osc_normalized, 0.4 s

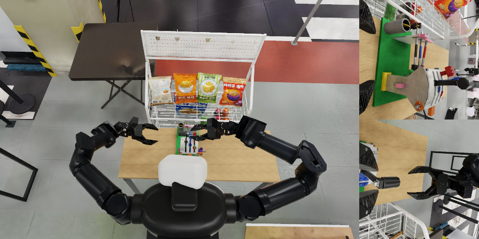R 416 -57 290, 19 77 -61, 98 -7 21, 32. L 475 141 138, 5 -88 -47, -100 -5 0, 80. Camera -112 20 1347, 50 -1 -86, 0 -100 1

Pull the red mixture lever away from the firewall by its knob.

[0.049, -0.130, -0.026, 0.136, 0.393, 0.021, 0.13, 0.000, 0.000, 0.000, 0.000, 0.000, 0.000, -0.71]
